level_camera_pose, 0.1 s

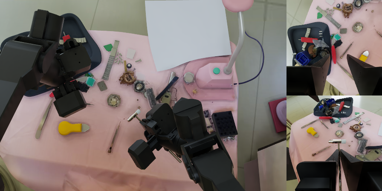R 3 839 195, -62 65 45, 69 17 70, 2. L -182 801 296, 11 97 21, 43 14 -89, 37. Camera 917, 0 95 30, 100 0 0
R501710299438565545569517570002 L455700324511597521543514411037

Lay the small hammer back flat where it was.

R500706302435555552575536556000 L459700325521591535568512428036
